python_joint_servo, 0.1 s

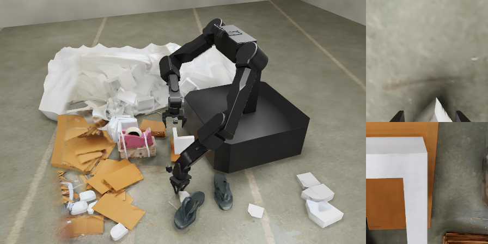R joints -49 20 91 -93 -48 -4 77, 338 -12 202, 6 2 -100, 96 -26 5, 93. L joints 44 -32 -94 44 35 -22 -29, 426 330 31, 15 7 -99, -90 -41 -17, 34. Camera 810 1493 1309, -27 -78 -56, -94 33 0
right.servo_j([-0.856, 0.342, 1.582, -1.616, -0.841, -0.062, 1.338])
right.gripper.move(0.093)
left.servo_j([0.774, -0.550, -1.639, 0.761, 0.610, -0.391, -0.510])
left.gripper.move(0.034)

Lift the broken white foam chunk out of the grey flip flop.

right.gripper.move(0.094)
left.gripper.move(0.028)
